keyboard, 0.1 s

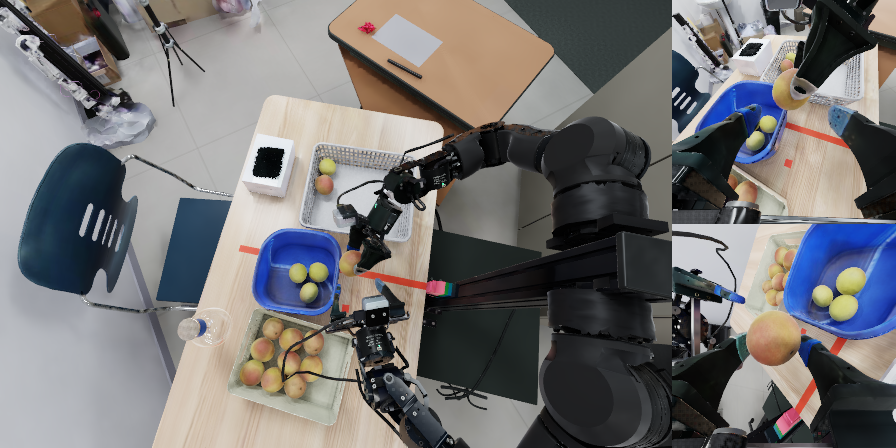R 39 662 115, -47 54 -70, -25 69 69, 49. L 47 641 69, -19 38 91, 98 12 16, 77. Camera 850, 0 95 30, 100 0 0

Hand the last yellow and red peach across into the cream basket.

R> x31 L> a4 f3 w10
